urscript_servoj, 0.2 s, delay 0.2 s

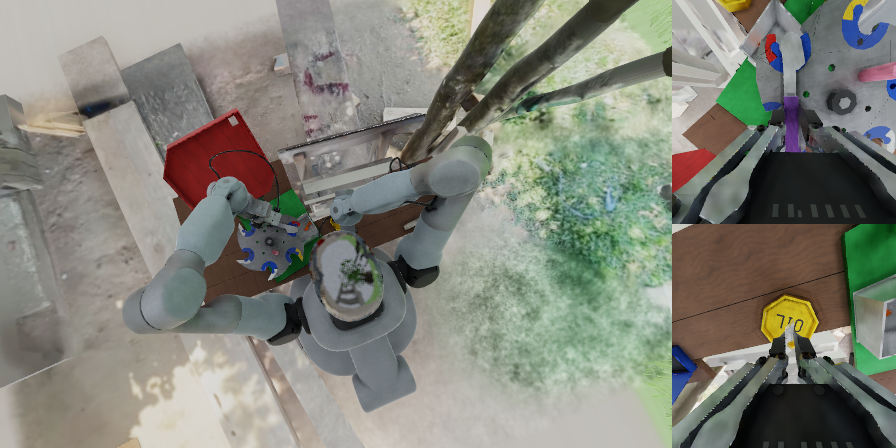R joints -88 -73 71 138 34 -6 -42, 251 -91 491, 10 -3 -99, 25 97 0, 11. L joints 80 68 -44 -116 -60 -16 53, 322 162 551, -14 -16 -98, -77 64 1, 18. Camera 51 23 1626, 17 -7 -98, -37 -93 0
servoj([-1.5303, -1.2658, 1.2385, 2.4071, 0.5912, -0.0991, -0.7275]) # right
rq_move(225) # right
servoj([1.3915, 1.1912, -0.7616, -2.0317, -1.0463, -0.2847, 0.9254]) # left
rq_move(204) # left

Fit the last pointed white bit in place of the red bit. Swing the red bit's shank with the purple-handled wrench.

rq_move(255) # right
servoj([1.4420, 1.2133, -0.8181, -1.9736, -0.9851, -0.3716, 0.9437]) # left
rq_move(255) # left
